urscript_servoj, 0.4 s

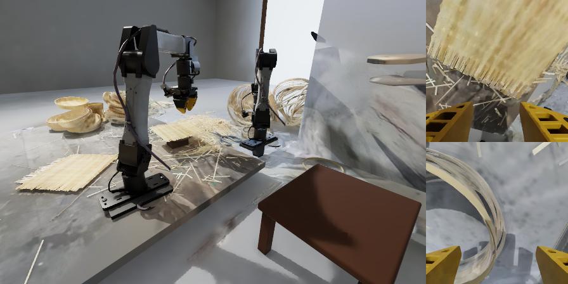R joints -49 101 53 -42 1 -87, 184 -525 76, 0 -2 -100, 62 -79 2, 73. L joints -61 106 105 -89 0 -87, 163 10 266, 0 0 -100, 44 -90 0, 44. Camera -520 437 458, 70 -59 -40, -65 -76 0
servoj([-0.8557, 1.7572, 0.9278, -0.7293, 0.0138, -1.5247]) # right
rq_move(57) # right
servoj([-1.0673, 1.8494, 1.8256, -1.5468, 0.0056, -1.5219]) # left
rq_move(137) # left

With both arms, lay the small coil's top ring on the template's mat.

servoj([-0.8540, 1.8200, 0.8984, -0.6641, 0.0183, -1.5394]) # right
rq_move(55) # right
